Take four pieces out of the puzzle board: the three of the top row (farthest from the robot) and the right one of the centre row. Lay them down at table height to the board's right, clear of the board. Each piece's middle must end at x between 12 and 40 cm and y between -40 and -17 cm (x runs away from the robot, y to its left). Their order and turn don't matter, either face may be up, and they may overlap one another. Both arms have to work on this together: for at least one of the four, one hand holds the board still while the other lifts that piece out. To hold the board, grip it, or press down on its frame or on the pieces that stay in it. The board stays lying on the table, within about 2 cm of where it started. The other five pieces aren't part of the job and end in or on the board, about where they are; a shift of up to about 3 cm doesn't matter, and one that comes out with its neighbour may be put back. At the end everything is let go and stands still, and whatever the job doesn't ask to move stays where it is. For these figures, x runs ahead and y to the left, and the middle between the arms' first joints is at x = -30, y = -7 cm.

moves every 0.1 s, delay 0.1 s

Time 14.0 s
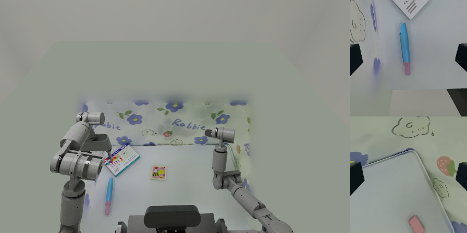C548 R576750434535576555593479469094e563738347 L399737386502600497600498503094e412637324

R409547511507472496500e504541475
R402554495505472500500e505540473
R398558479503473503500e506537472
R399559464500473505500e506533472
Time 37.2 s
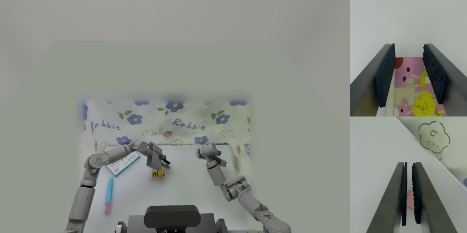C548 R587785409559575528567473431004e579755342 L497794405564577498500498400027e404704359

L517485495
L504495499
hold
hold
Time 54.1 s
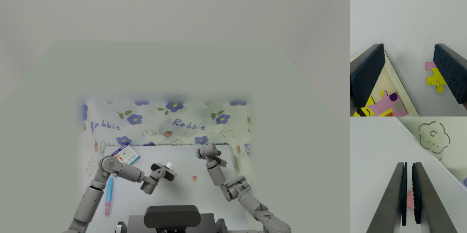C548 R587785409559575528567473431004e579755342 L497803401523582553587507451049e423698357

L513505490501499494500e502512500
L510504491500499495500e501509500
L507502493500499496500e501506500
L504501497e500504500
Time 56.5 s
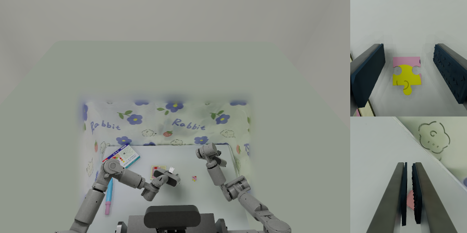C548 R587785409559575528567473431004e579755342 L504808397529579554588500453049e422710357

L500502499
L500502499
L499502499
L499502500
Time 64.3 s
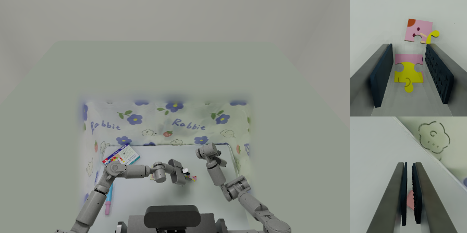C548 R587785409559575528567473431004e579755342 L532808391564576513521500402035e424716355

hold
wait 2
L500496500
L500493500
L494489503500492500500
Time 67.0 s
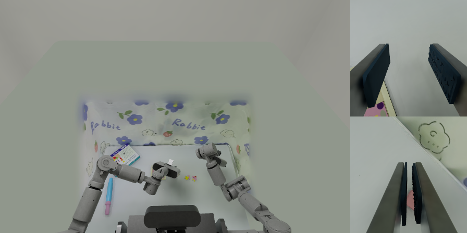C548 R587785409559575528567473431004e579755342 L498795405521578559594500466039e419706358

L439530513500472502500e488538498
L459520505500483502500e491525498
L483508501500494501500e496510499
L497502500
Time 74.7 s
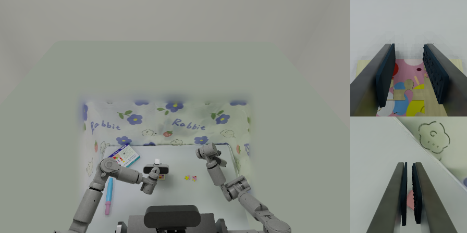C548 R587785409559575528567473431004e579755342 L475808413500579562600500499027e416711358

L509488499499507500500
L519484497497513501500
L522482497496514500500e500475501
L522482497496514500500
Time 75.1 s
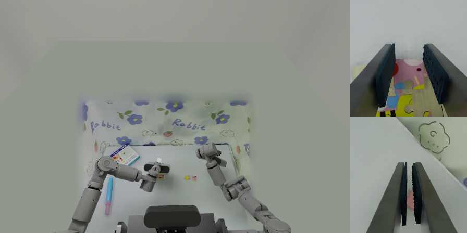C548 R587785409559575528567473431004e579755342 L481803413508581559599501486027e415706358

L521482497497515500500
L522483496496514500500
L521482497496514500500
L522482497496514500500
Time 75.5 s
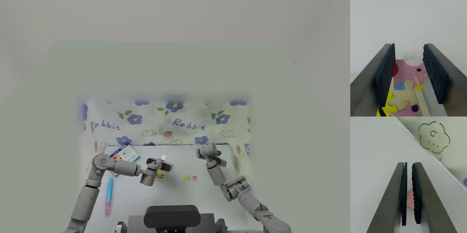C548 R587785409559575528567473431004e579755342 L490796411519584551593500464027e415697358

L513490498498508500500e505484497
L503496500e503490498
hold
hold
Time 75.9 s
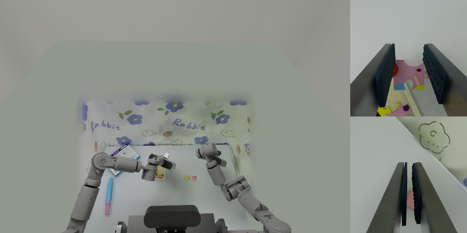C548 R587785409559575528567473431004e579755342 L494792411524585547590499456027e416693357

hold
L506503499500502499500e500505501
L523508497501508497500e503517501
L542514493502515495500e507531501
L555518489503519494500e511542499
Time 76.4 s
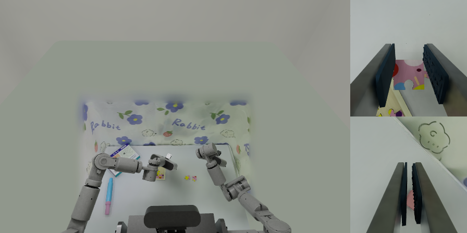C548 R587785409559575528567473431004e579755342 L501794410530584546585498448027e417697357

L561520486505521493500e514550496
L560520485507521492500e514553492
L553518486508519493500e513551489
L543516487508516494500e512544487
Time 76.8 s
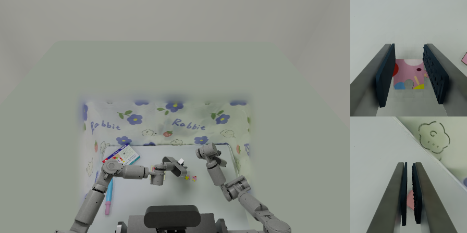C548 R587785409559575528567473431004e579755342 L525801406551576541565497424027e422716356

L532513490506511495500e510534488
L518508494504506497500e506521492
L507503497e502508497
L501501499
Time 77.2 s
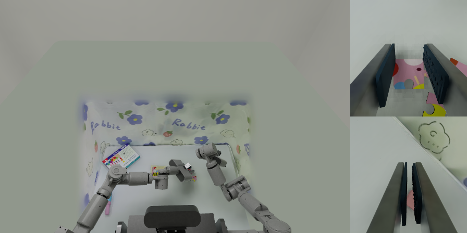C548 R587785409559575528567473431004e579755342 L537806403561569539553501415027e426729352

hold
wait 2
L500503500
L500505500
L500505500e505490501
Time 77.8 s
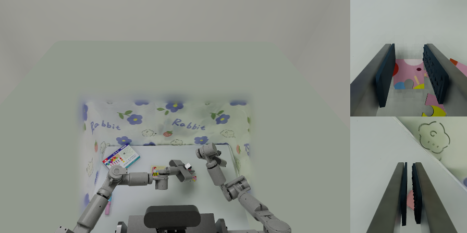C548 R587785409559575528567473431004e579755342 L537806403561569539553500415027e426729352

L500504500e506487502
L500501501501501501514
L501500500500500500511
hold
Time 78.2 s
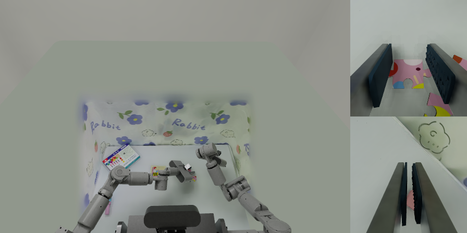C548 R587785409559575528567473431004e579755342 L537808403561569539553501415036e428727352

hold
hold
hold
L500496500
L500493500
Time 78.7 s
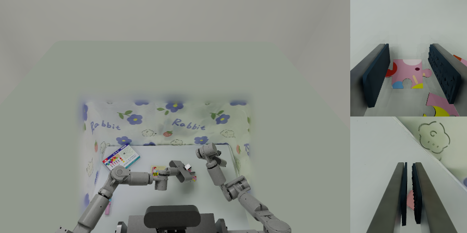C548 R587785409559575528567473431004e579755342 L537808403561569538553500415038e428726352

L491489501497495502500
L482486503495489505500e500472507
L480483505495488505500e503466506
L480483505496488505500
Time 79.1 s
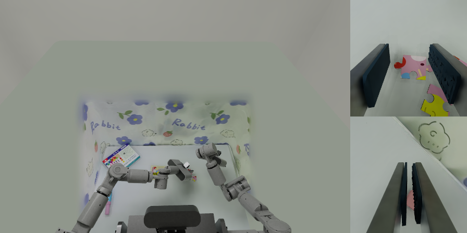C548 R587785409559575528567473431004e579755342 L533803404554573541562498421038e427719354

L480483505495488505500
L481483504495488505500
L480484504495487505500e509467499
L480484503495487506500e511465497
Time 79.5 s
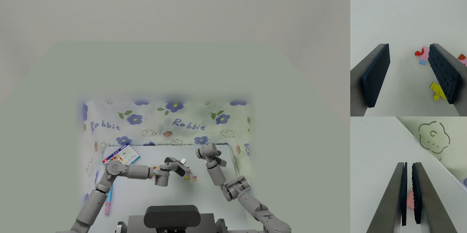C548 R587785409559575528567473431004e579755342 L524796405541580543576497435038e429708355

L480483504495488506500
L480484503494488505500
L488490502497493503500
L498497501
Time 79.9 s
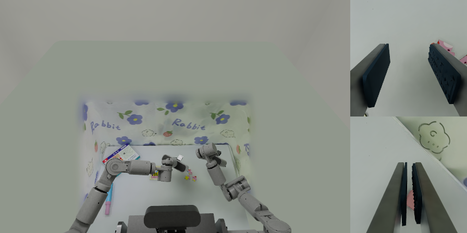C548 R587785409559575528567473431004e579755342 L516790406527586543586498448038e432698354

hold
hold
hold
L496502501500499500500e497501501
L485506503500495501500e493503503
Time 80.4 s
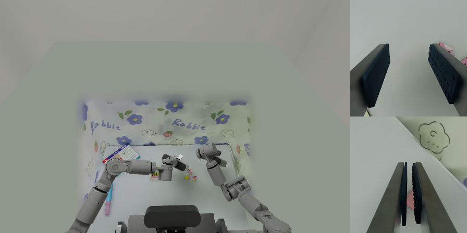C548 R587785409559575528567473431004e579755342 L516789406527586543586499449038e432698354

L470512507500490502500e487506505
L458517509500487502500e481508507
L450520510501485502500e477511508
L446520510502483502500e475513508
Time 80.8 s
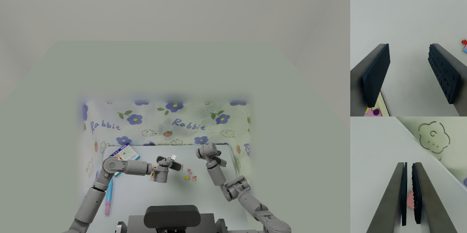C548 R587785409559575528567473431004e579755342 L502795409518587547593500464038e426700356

L445520508503483502500e474514507
L447518506504484501500e474514506
L452515503504485500500e475514505
L460511502503487499500e478512503
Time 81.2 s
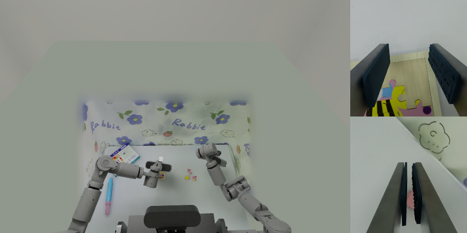C548 R587785409559575528567473431004e579755342 L479802411504584553599503488038e416706358

L470508501503491499500e483509502
L482505501502495499500e489506501
L493502500e496502500
hold
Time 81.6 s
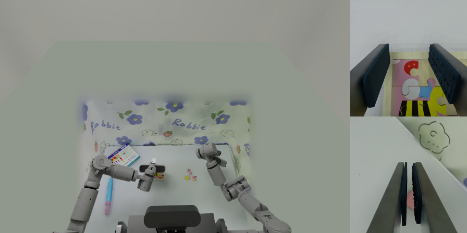C548 R587785409559575528567473431004e579755342 L469806411499583556600502500038e410709359

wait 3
L500501500
L499502500
L498502500e506491500
L499502501e507488500
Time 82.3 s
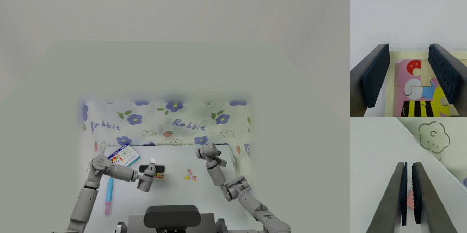C548 R587785409559575528567473431004e579755342 L468806411498583556600502500038e409709359

hold
L500501500
L499502500
L499503500
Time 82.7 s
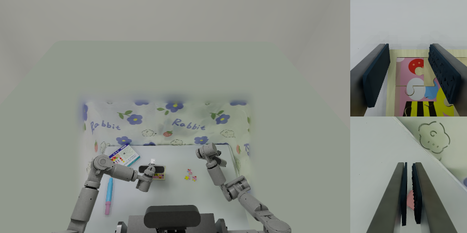C548 R587785409559575528567473431004e579755342 L468807411498583556600502500038e411707359

L499503500e505496499
Le505494499
L501500500
L500502499
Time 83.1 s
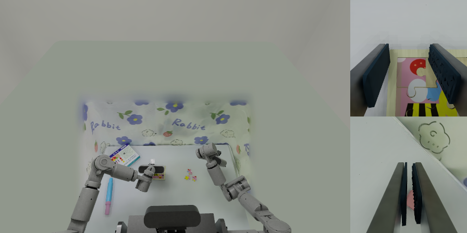C548 R587785409559575528567473431004e579755342 L467808411499583556600502500038e411706359

L500502499
L500502499
L500502499
L500502499
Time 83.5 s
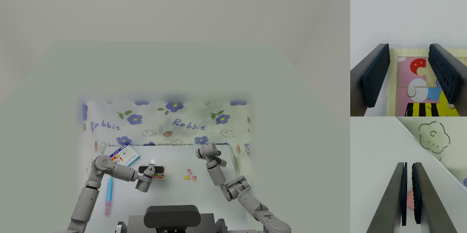C548 R587785409559575528567473431004e579755342 L467808411498583556600502501038e412706359

hold
L500502499
L500502499
L500500500
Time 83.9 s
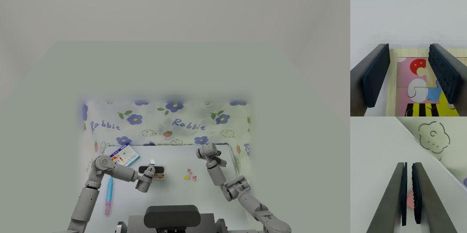C548 R587785409559575528567473431004e579755342 L467808411499582557600502500038e412706359

hold
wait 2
L500501499500500500492
L500502499500500500492
L500502499500500500495
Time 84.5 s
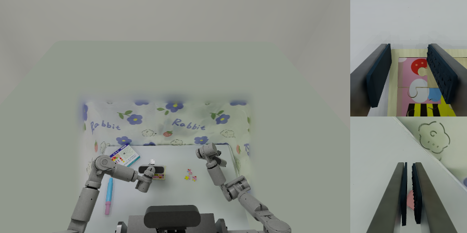C548 R587785409559575528567473431004e579755342 L467808411498582557600502500035e412706359

hold
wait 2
L500501499500500500507
L500501499500500500490
hold
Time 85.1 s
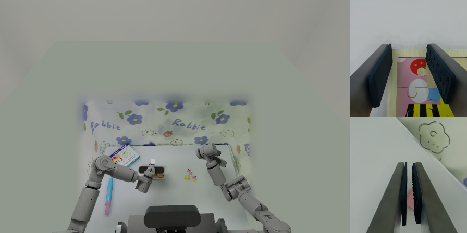C548 R587785409559575528567473431004e579755342 L468808411499582558600502500032e412706359

L500501499500500500493
hold
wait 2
L499501499499500500507
hold
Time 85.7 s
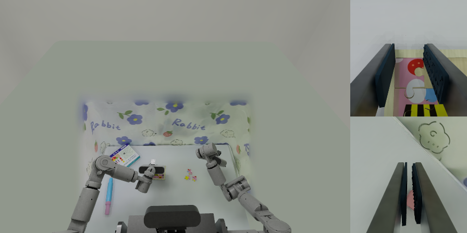C548 R587785409559575528567473431004e579755342 L468808411499582558600502500028e412706359

L500498501
L500495503
L500493503
L500492503
